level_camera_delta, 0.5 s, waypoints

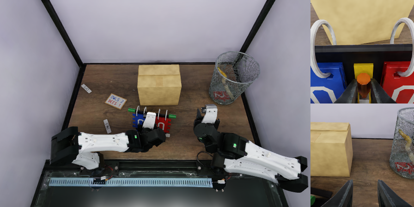R 205 687 373, -2 28 96, 100 -1 2, 28. L -32 812 381, 15 51 85, 98 0 -18, 13. Camera 959, -1 86 52, 100 1 0

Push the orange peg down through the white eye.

L499506498499501501487
